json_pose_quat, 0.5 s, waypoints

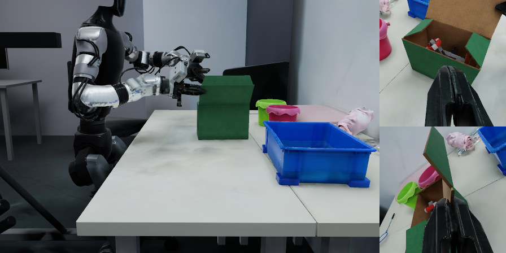R 321 -91 167, 98 16 -12, 5 -78 -62, 4. L 333 112 181, 49 -79 -38, -85 -53 1, 0. Camera 307 -1138 272, -2 98 -20, 100 2 0
{"right": {"position": [0.321, -0.091, 0.167], "rotation": [0.268, -0.724, 0.191, -0.606], "gripper": 0.004}, "left": {"position": [0.333, 0.112, 0.181], "rotation": [0.273, 0.727, -0.401, 0.486], "gripper": 0.000}}

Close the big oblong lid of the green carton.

{"right": {"position": [0.316, -0.069, 0.177], "rotation": [0.126, -0.717, 0.073, -0.681], "gripper": 0.003}, "left": {"position": [0.333, 0.112, 0.182]}}
